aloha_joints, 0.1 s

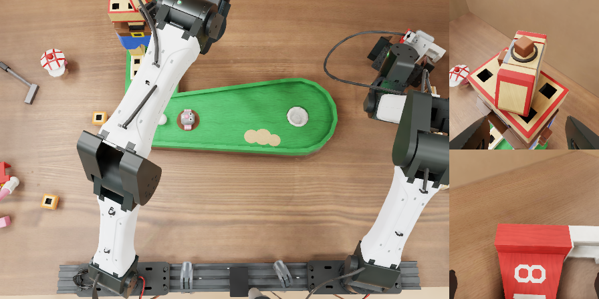R joints -12 134 69 43 22 8, 547 -437 41, 75 -55 -35, -59 -81 0, 97. L joints -26 127 133 -66 -55 -53, 513 160 282, 61 61 -50, 70 -71 -2, 56. Camera 32 22 907, 28 1 -96, -1 -100 -1
[-0.460, 2.212, 2.329, -1.160, -0.958, -0.926, 0.56, -0.218, 2.331, 1.201, 0.744, 0.388, 0.135, 0.99]

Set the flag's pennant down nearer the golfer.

[-0.459, 2.199, 2.320, -1.151, -0.957, -0.927, 0.57, -0.221, 2.344, 1.197, 0.753, 0.405, 0.142, 0.99]
